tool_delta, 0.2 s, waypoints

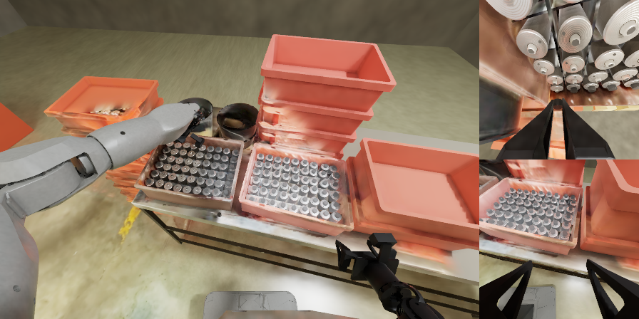R 336 576 124, 2 60 80, 100 -1 -2, 89. L -286 606 574, -52 83 19, -34 1 -94, 14. Base. Camera 743, 0 80 60, 100 0 0

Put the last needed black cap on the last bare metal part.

R500500500500500500500 L509499517500498502493 B500500500
